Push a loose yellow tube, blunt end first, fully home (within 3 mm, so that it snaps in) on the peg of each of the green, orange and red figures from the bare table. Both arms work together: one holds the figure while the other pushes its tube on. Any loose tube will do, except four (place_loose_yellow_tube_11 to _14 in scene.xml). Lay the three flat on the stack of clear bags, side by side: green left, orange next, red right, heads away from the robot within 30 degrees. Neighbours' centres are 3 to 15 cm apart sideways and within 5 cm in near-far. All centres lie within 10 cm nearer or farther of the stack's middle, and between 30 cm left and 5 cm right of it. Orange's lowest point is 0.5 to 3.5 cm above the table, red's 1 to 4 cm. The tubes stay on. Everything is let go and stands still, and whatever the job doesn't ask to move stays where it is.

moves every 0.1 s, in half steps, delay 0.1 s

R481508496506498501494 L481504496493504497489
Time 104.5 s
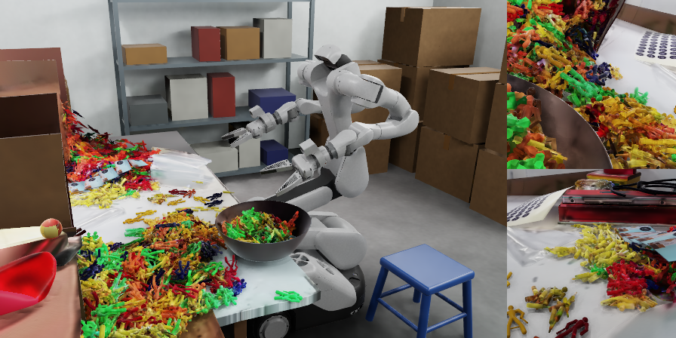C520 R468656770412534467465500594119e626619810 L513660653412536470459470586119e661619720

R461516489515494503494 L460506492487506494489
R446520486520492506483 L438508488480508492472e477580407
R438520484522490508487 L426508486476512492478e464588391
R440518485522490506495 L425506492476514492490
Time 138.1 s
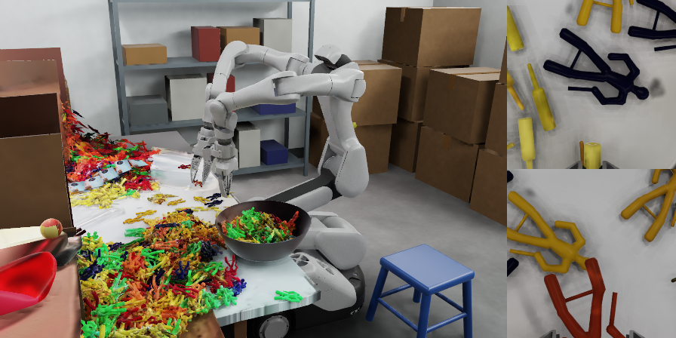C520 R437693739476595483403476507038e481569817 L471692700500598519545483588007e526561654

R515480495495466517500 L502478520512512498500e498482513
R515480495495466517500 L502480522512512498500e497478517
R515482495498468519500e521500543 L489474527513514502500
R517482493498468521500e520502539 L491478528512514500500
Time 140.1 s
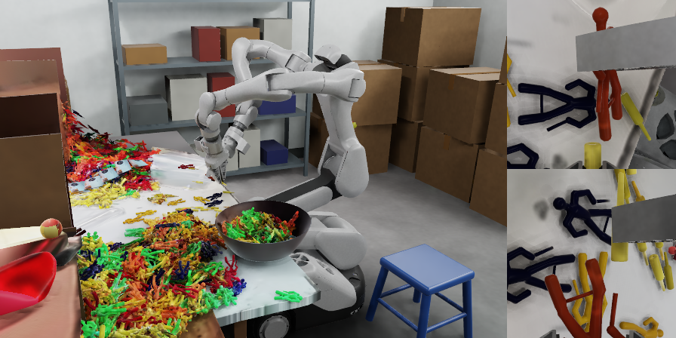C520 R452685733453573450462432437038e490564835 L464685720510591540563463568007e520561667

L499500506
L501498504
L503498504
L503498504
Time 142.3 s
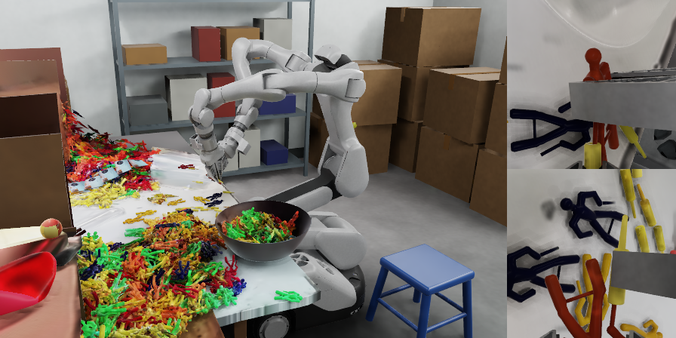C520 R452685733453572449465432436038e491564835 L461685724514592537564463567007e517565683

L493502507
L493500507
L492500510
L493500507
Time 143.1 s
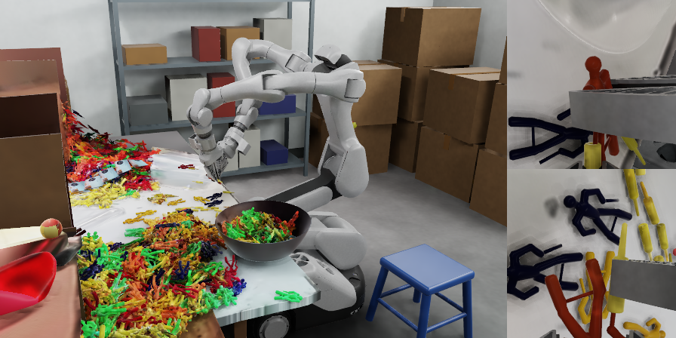C520 R452686734453572449465432436038e491564835 L460685726515592537564463567007e517566686

R501498496 L496498503
R502498498 L496498503500500500517
R502498498 L496498503500500500517
L498500500500500500512
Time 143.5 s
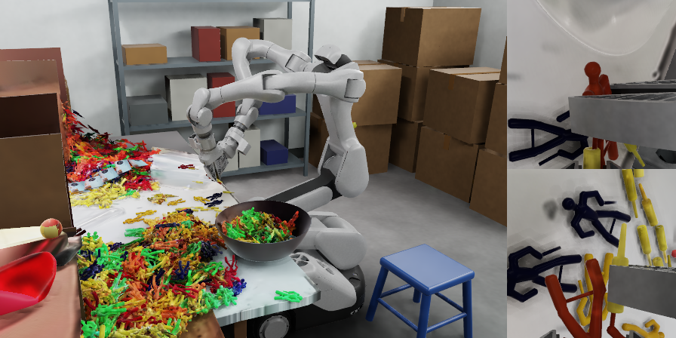C520 R453685734453572449465432436038e491564835 L459684726515592537564463567017e517566686

L499502496
R480496514508498500500 L500488490
R465492529514496499500e514468511 L500472482
R452490546520490498500e523452514 L503456465
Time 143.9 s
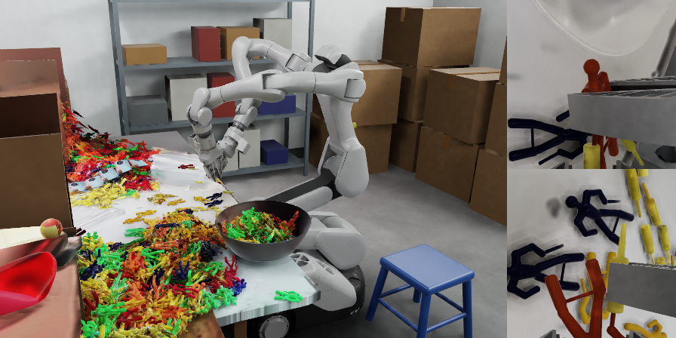C520 R451685735454574451465434433038e491562835 L459683725515592537564463567023e517565686

R445490554522486496500 L509450451498498500500
R452486538516488499500 L508460460
R462492534516488499500 L518474456498498502500
R472504542519486494500e509486504 L528482446496498503500
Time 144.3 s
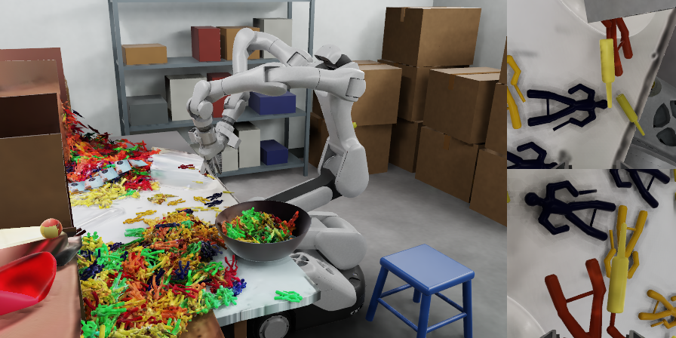C520 R443684743461581457469445423038e494553836 L461676717514592536564464568023e519558678

R470504545519484494500e508498511 L532482437
R468504543519486494500 L532482437498496500500
R467504541519486494500 L532484435496496501500
R469504541519484494500e496514501 L532484435496496501500
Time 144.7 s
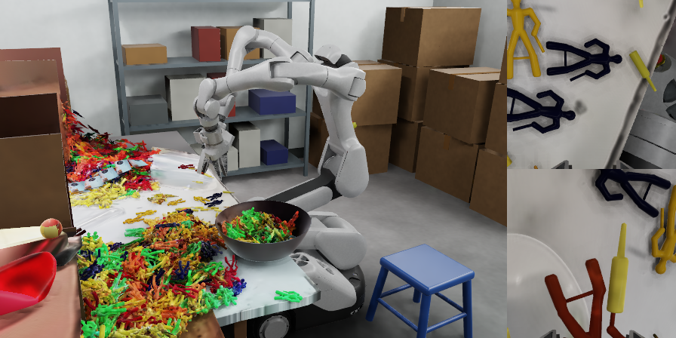C520 R438686752469588465476457413038e495551835 L468674705513593534564466569023e524551664

R472506542521484494500e495526505 L534484434496496501500
R475514548521488492500 L534486434496496503500
R477514547519486492500 L532486437
R476512545521484492500e484526489 L533484438498496502500
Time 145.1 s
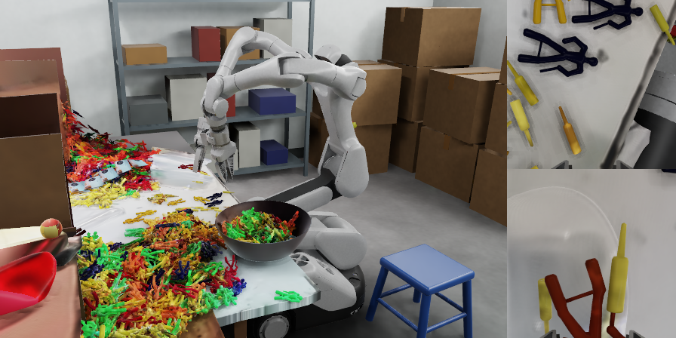C520 R432687759476594475485471406038e493553834 L475672692511594531563469571023e531546654

R475512548521484492500e482538489 L530484435
R480520553520488490500 L530484433496496503500e540474468
R480518551521486492500 L528486433496496503500e541476469
R476514545521484492500e476532470 L524484438496498503500
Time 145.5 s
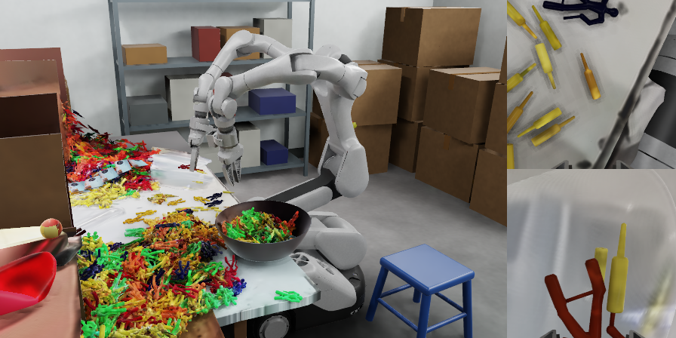C520 R427688768483598486494485401038e489557830 L482670679510595529562472573023e539542645

R476512545521484492500e476538472 L526488438496498503500
R482520554523486491500 L528490435496498503500
R480518553523484491500 L526490434496498503500
R476512545521484492500 L524490436
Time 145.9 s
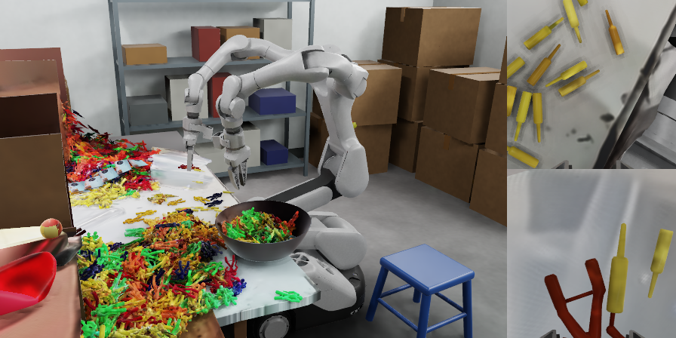C520 R422690776489599498505499400038e484562823 L488669666508596526562475575023e547540639

R483518536517488493500 L524492434496496503507
R487522529513490495500e484538469 L523494432496496503507
R489524525513490495500e487538474 L522494435496498503500e545506469
R496530521509496496500 L522494435497498505500e547508468
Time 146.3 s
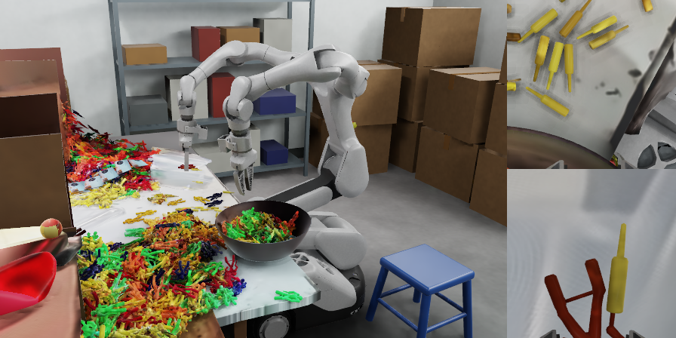C520 R418692782493599508514509401038e480567815 L493668652506597523561478576028e555539634

R500534512 L528498433
R501532506 L524496434498496502500
R498522502 L520494435496496503507
R498514502 L521494431496496503507
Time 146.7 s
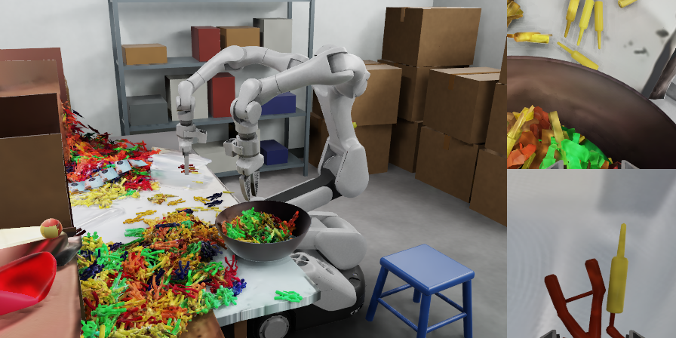C520 R418697784494599511515512402038e479572812 L498668639505598522560480577030e563540629

R498510502 L521494433e542512477
R498508502 L519494431497498505500e543514479
R498504500 L523498432497496505500
L524496434
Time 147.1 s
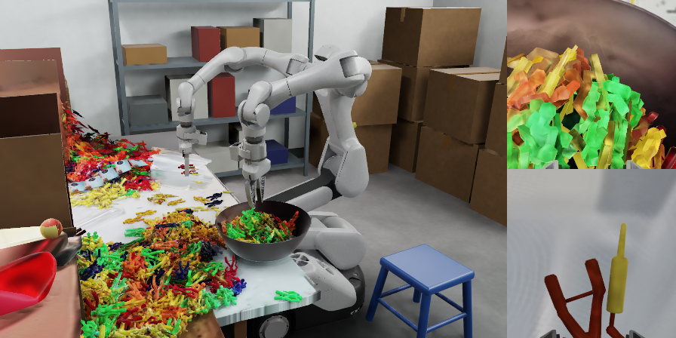C520 R418699784494599511515512402038e479573812 L503668625503598519559483579034e571542625

R498502502500500500514 L521494433496496503507
R498502502500500500514 L521494431496496503507
R498502502500500500511 L521494431496496503500
L521494431496496503500
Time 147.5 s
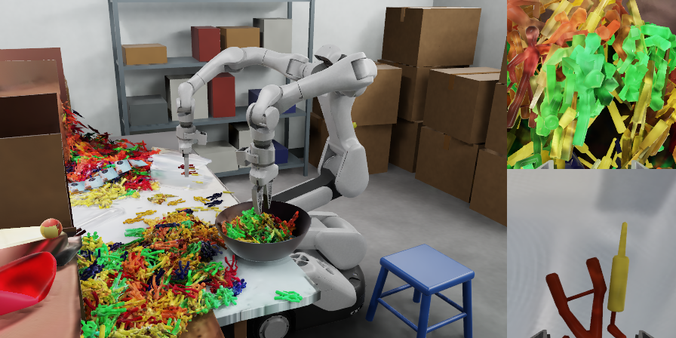C520 R418699784494599511515512402049e479573812 L508668612501599517558486580040e577543623

L523494428496498503500
L523496430497498505500
R500492502 L523496430497496505507
R500482502 L523496430496496503507
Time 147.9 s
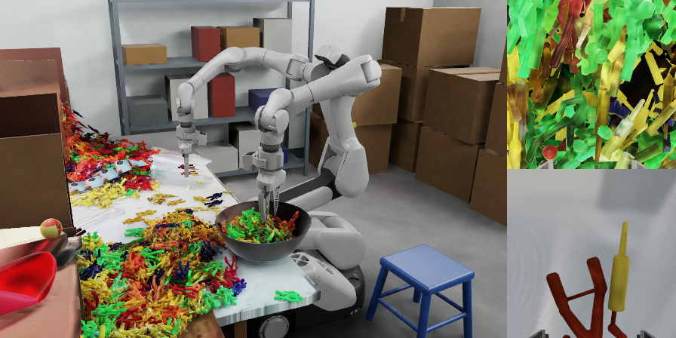C520 R418699784494599511515512402050e479573812 L513668598499599514557489581041e581545621

R500474500 L523496430
R500464500 L527496429496498503500
R500458502 L531500429496496503500
R501456504 L527498431496496503500
